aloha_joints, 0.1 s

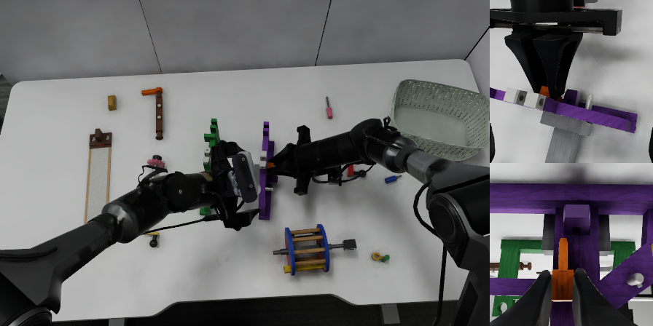R joints 15 119 -68 69 45 61, 375 -51 82, 12 73 -67, -99 14 -2, 13. L joints -35 96 -56 -44 17 91, 313 7 149, 37 -56 -74, -92 -14 -36, 99. Camera 14 11 861, 43 0 -90, -4 -100 -2
[-0.615, 1.673, -0.974, -0.772, 0.298, 1.581, 0.99, 0.268, 2.080, -1.195, 1.197, 0.790, 1.066, 0.13]

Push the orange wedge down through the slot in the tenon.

[-0.615, 1.673, -0.974, -0.772, 0.298, 1.581, 1.00, 0.273, 2.085, -1.189, 1.178, 0.806, 1.069, 0.00]
